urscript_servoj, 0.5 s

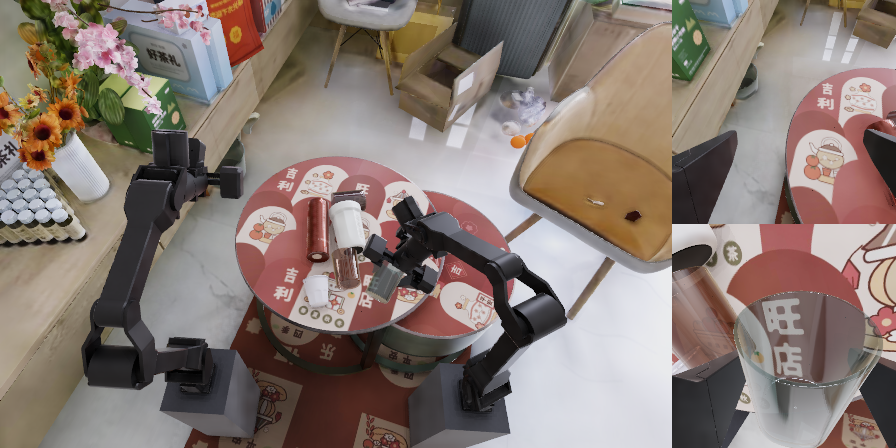R joints 28 95 62 -47 -19 49, 255 -109 63, -1 36 -93, -33 -88 -34, 61. L joints 0 71 75 -44 1 0, 358 306 287, 77 -2 -63, -2 -100 1, 86. Camera -198 15 938, 57 1 -82, 6 -100 3
servoj([0.4896, 1.6649, 1.0824, -0.8223, -0.3267, 0.8580]) # right
rq_move(73) # right
servoj([-0.0034, 1.2364, 1.3147, -0.7661, 0.0208, -0.0007]) # left
rq_move(0) # left

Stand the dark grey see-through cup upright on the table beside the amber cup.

servoj([0.6828, 1.2809, 0.7190, -0.3879, -0.1746, 0.4810]) # right
rq_move(195) # right
